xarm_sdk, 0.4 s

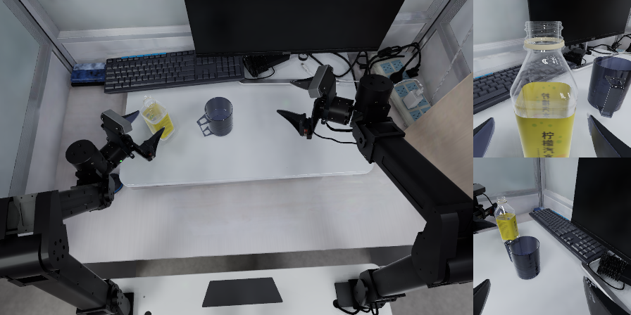R 437 -134 180, 46 87 -20, 88 -47 -2, 86. L 444 223 87, 77 -63 -10, -63 -78 2, 87. Camera 39 3 782, 39 -1 -92, -5 -100 -1
right.set_servo_cartesian([436.9, -134.3, 180.1, -175.4, -78.3, 57.5])
right.set_gripper_position(837)
left.set_servo_cartesian([444.4, 223.4, 87.0, 168.0, -84.4, -26.9])
left.set_gripper_position(844)

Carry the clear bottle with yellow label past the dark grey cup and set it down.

right.set_servo_cartesian([436.8, -134.1, 180.0, -175.5, -78.3, 57.5])
right.set_gripper_position(850)
left.set_servo_cartesian([403.6, 254.8, 108.7, 178.8, -85.7, -39.1])
left.set_gripper_position(850)
